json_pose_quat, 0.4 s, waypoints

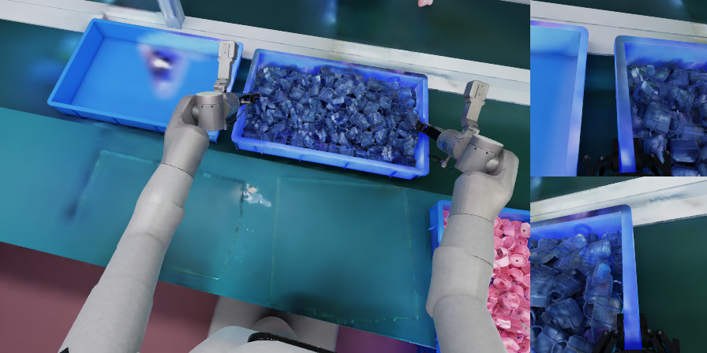R 687 -303 62, 70 15 -70, 0 -98 -21, 17. L 682 224 65, 71 -12 -69, 2 -98 19, 17. Camera 139 53 860, 35 7 -93, 20 -98 0
{"right": {"position": [0.687, -0.303, 0.062], "rotation": [0.097, -0.920, 0.042, -0.377], "gripper": 0.017}, "left": {"position": [0.682, 0.224, 0.065], "rotation": [0.085, 0.918, 0.047, 0.384], "gripper": 0.017}}

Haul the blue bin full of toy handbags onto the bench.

{"right": {"position": [0.699, -0.306, 0.089], "rotation": [0.096, -0.910, 0.037, -0.401], "gripper": 0.000}, "left": {"position": [0.692, 0.221, 0.089], "rotation": [0.092, 0.909, 0.047, 0.403], "gripper": 0.000}}
